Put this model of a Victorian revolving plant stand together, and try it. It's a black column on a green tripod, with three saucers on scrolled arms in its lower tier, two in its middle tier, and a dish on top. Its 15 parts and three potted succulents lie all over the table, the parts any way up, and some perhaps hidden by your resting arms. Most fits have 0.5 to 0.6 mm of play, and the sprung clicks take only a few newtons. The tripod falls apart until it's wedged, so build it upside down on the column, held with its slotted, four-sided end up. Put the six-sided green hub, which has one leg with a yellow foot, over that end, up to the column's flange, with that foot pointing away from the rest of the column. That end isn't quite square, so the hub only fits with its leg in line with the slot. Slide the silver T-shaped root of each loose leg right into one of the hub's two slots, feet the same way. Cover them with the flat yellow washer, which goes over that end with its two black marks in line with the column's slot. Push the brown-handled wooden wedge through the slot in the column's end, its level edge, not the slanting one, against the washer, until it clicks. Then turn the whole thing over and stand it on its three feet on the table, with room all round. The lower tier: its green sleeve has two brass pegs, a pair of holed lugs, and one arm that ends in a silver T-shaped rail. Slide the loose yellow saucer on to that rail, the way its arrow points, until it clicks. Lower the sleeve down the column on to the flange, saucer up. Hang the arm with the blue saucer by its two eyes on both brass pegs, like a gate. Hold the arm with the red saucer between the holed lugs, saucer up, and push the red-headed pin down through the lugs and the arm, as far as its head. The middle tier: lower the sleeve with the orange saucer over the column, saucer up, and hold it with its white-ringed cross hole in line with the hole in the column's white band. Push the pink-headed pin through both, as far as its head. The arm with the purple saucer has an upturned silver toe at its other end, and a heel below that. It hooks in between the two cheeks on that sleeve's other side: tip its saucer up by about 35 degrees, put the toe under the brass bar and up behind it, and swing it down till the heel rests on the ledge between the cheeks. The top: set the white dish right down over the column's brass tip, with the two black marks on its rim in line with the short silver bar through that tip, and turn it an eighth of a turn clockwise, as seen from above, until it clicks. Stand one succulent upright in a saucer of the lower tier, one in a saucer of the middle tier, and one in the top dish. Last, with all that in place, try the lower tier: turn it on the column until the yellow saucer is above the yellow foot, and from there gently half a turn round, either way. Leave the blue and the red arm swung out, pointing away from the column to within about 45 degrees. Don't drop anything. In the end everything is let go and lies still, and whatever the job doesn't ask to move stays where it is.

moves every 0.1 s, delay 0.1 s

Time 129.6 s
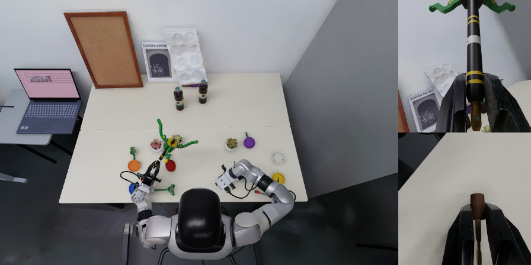C563 R527748305451585482438481576012e581697278 L458708317547441566588540473015e452731247

R499505512512492496490 L458485503506486500490
R500505513512493495490 L457486502505486502490
R499505513512493495490 L457486501505485503490
R500504510509495496490 L469489501504489502490
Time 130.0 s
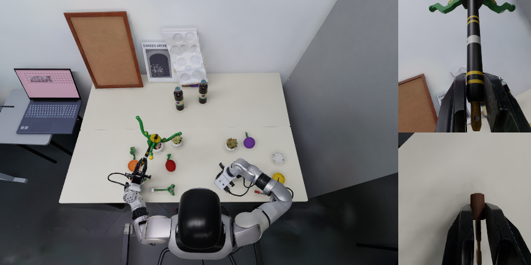C563 R526749309457590490430474567012e580697280 L444703319536437569591541490015e449730250

R499503509509495497490 L469488500503489503490
R499503511510494496490 L466486500503488504490
R498503513512492496490 L459483500504485504490
R499503508509494497490 L470488499503489502490
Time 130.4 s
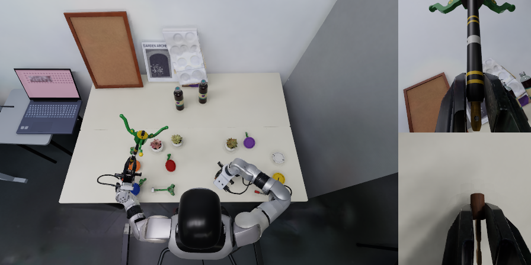C563 R526749312461592497425470558012e579697281 L433700319529436571590544504015e446728252

R500503510510494496490 L470488498500489505490
R498503513512493495490 L467485498499488510490
R497502512512492496490 L468485499499488510490
R497502514514491495490 L481492500499492506490
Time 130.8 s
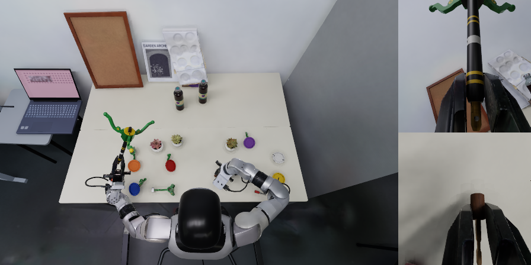C563 R525750316465593505419467549012e578697283 L422696319523437574585550516015e442726254

R497501518516490494490 L494497500499497503490
R495500521518488492490 L498496500
R495501521518488492490 L499496500
R496501523519489491490 L499496500
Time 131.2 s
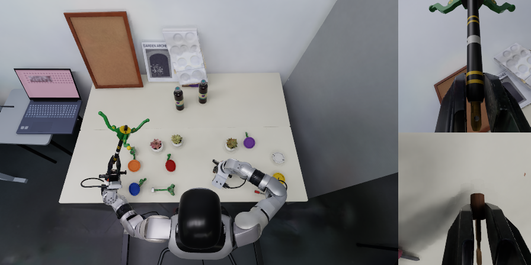C563 R524750322471594519411466531012e576697285 L421696319523438575584552517015e441725255

R496501523519489492490 L499496500
R495500523519489491490 L499497501
R495501523519489491490 L500498500
R495501523519489491490
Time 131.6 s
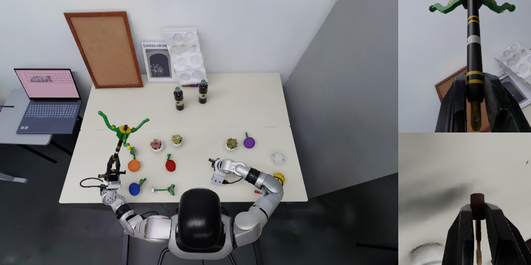C563 R522750328475591532406470514012e573697288 L420695319523439576583553517015e441724255

R495501524519489491490
R495500524519488490490
R493500524519488490490
R494500523518489490490
